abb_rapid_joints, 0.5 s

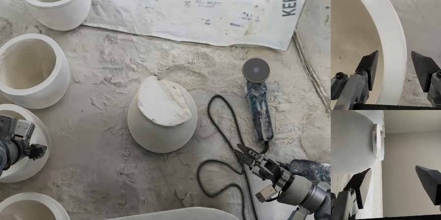R joints -64 31 -40 68 -54 6 73, 297 -253 215, 70 71 0, 0 0 100, 61. L joints 23 -23 52 -99 -84 34 -19, 400 312 149, 29 -10 -95, -34 -94 -1, 44. Camera 94 -23 1201, 33 -5 -94, -14 -99 0
T_ROB_R: MoveAbsJ [-63.7,31.2,-39.9,67.8,-54.3,6.0,72.8], vmax, fine, tool0;
T_ROB_R: g_MoveTo 60.7;
T_ROB_L: MoveAbsJ [23.2,-22.5,52.3,-98.7,-83.9,33.9,-19.4], vmax, fine, tool0;
T_ROB_L: g_MoveTo 44.1;

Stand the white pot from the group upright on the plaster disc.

T_ROB_R: MoveAbsJ [-63.8,31.1,-39.9,67.8,-54.3,6.0,73.0], vmax, fine, tool0;
T_ROB_R: g_MoveTo 60.8;
T_ROB_L: MoveAbsJ [20.9,-22.6,55.2,-98.5,-84.6,33.0,-19.3], vmax, fine, tool0;
T_ROB_L: g_MoveTo 42.4;
